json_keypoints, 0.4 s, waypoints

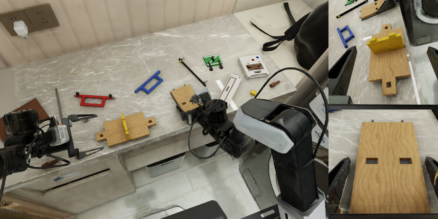R 457 -214 16, 91 13 -39, 14 -99 0, 95. L 394 114 114, 7 -97 -25, -94 2 -35, 92. Camera 81 10 675, 49 -16 -85, -31 -95 0
{"right": {"points": [347.4, -229.1, 62.5, 448.7, -156.5, 15.6, 464.8, -270.7, 15.4]}, "left": {"points": [385.3, 229.9, 143.8, 341.8, 114.9, 94.8, 446.5, 113.0, 133.4]}}

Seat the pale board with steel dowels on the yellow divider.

{"right": {"points": [348.8, -231.0, 63.4, 454.8, -186.9, 17.4, 462.6, -246.3, 17.5]}, "left": {"points": [385.4, 230.1, 143.7, 341.8, 115.1, 94.7, 446.9, 113.3, 133.6]}}
